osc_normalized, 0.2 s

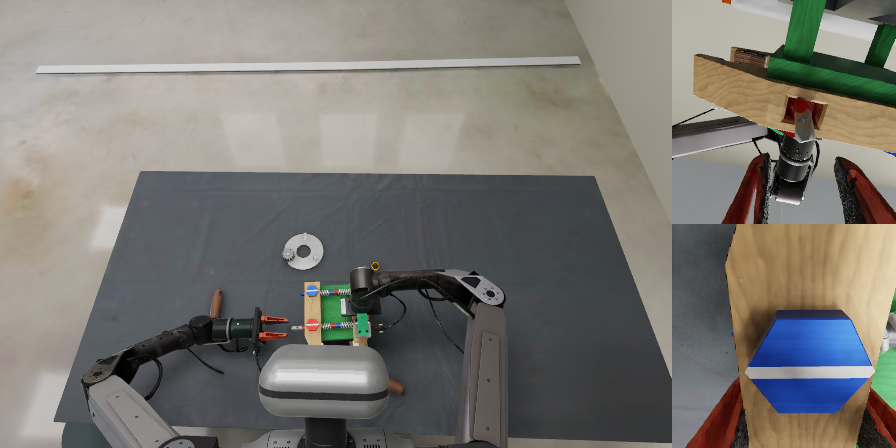R 382 -78 116, -1 0 -100, -4 100 0, 46. L 337 142 123, 2 -100 -1, 98 2 -19, 34. Camera 52 -24 1212, 50 1 -87, -1 -100 -2

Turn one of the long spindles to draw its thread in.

[0.000, 0.000, 0.000, 0.000, 0.000, 0.000, 1.00, -0.004, 0.001, -0.008, -0.013, 0.008, 0.007, 0.32]
